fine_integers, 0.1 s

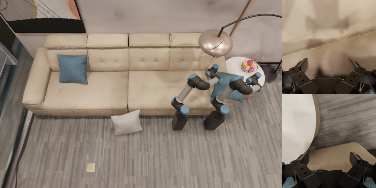R 398 -661 554, 2 8 -100, -97 24 0, 85. L 519 -204 546, -4 -12 -99, 96 -28 0, 85. Camera -959 813 2968, 46 0 -89, -1 -100 0
39768,-66094,55403,-18986,24205,728,8499,51875,-20426,54591,24567,18370,-1520,8494

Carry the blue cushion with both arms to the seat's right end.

40240,-64090,54166,-19013,24199,739,8500,51252,-22133,53320,24591,18383,-1506,8494
